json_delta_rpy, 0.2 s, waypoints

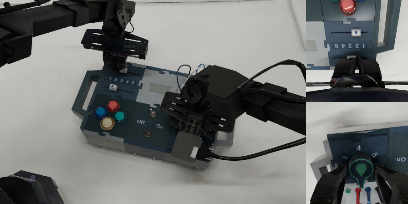R 259 -23 102, 0 0 -100, 15 99 0, 41. L 391 187 103, -1 0 -100, 5 100 0, 0. Camera -18 16 741, 45 9 -89, 20 -98 0

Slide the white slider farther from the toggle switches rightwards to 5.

{"right": {"position": {"x": -6.1, "y": 0.9, "z": -5.0}, "rotation": {"roll": -0.6, "pitch": 0.3, "yaw": -29.5}, "grip": 0.45}, "left": {"position": {"x": -0.1, "y": -34.2, "z": 0.0}, "rotation": {"roll": -0.1, "pitch": -0.7, "yaw": -0.7}}}
